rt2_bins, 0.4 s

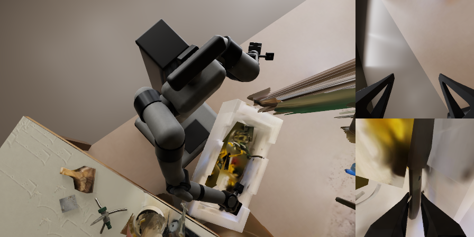R 500 -160 -214, -1 -10 -100, 96 27 -4, 22. L 34 585 -291, -8 63 -77, 61 -58 -54, 89. Base. Camera 197 -209 1134, -13 12 -98, 68 73 0

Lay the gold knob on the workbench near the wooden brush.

0 126 128 129 127 127 124 211 128 128 128 128 128 128 3 128 128 128
